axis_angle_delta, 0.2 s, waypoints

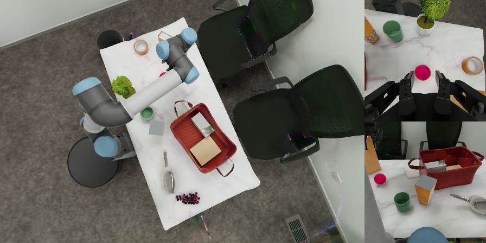R 499 261 254, -45 4 -89, -6 100 7, 42. Camera 383 -184 1508, 5 10 -99, 90 -43 0

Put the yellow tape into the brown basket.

position: -1.3 11.3 1.5; rotation: -0.05 -0.48 0.87 15.4; gripper: 4.2
